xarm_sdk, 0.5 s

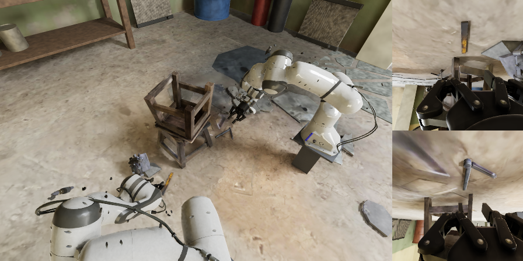R 514 -354 116, 15 75 -64, -98 18 -2, 48. L 476 357 141, 29 -72 -62, 92 40 -3, 62. Camera -89 596 1214, 48 -47 -74, -69 -72 0
right.set_servo_cartesian([513.5, -354.0, 116.3, -178.4, 50.3, -99.1])
right.set_gripper_position(460)
left.set_servo_cartesian([475.6, 357.0, 141.3, -176.8, 51.3, 116.0])
left.set_gripper_position(594)

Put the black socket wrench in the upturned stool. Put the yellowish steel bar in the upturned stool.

right.set_servo_cartesian([520.4, -351.7, 77.3, -180.1, 48.0, -99.3])
right.set_gripper_position(458)
left.set_servo_cartesian([466.9, 350.6, 94.8, -179.5, 52.8, 118.6])
left.set_gripper_position(592)
